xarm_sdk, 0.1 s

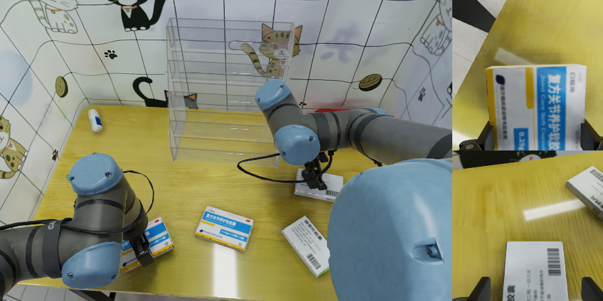R 533 -234 64, -12 -56 -82, -98 20 0, 87. L 333 224 48, 0 0 -100, 86 51 0, 80. Camera 76 6 755, 61 3 -79, 4 -100 -1
right.set_servo_cartesian([533.1, -233.7, 64.5, 179.9, -34.8, -101.6])
right.set_gripper_position(849)
left.set_servo_cartesian([333.5, 223.8, 47.9, 179.8, -0.1, 120.9])
left.set_gripper_position(773)

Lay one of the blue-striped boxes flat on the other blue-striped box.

right.set_servo_cartesian([533.1, -233.7, 64.6, 179.8, -34.9, -101.5])
left.set_servo_cartesian([354.2, 158.0, 54.0, 179.8, -0.1, 104.5])
left.set_gripper_position(769)
